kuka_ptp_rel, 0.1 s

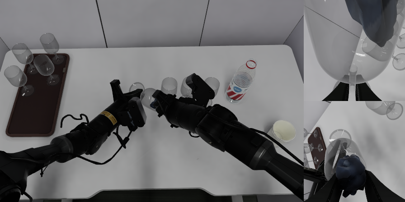R joints 45 86 -66 -9 33 85, 303 -25 257, 54 43 -72, -36 -66 -66, 27. L joints -35 97 -43 1 -32 58, 380 42 190, 77 -55 -32, -53 -28 -80, 7. Camera -4 1 866, 47 0 -88, 0 -100 0

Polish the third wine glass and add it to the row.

R: PTP_REL {A1 0.14, A2 0.01, A3 -0.02, A4 -0.46, A5 0.10, A6 -12.35}
R: GRIP(0.0)
L: PTP_REL {A1 0.57, A2 -0.19, A3 -0.22, A4 1.98, A5 0.99, A6 -1.24}
L: GRIP(0.0)
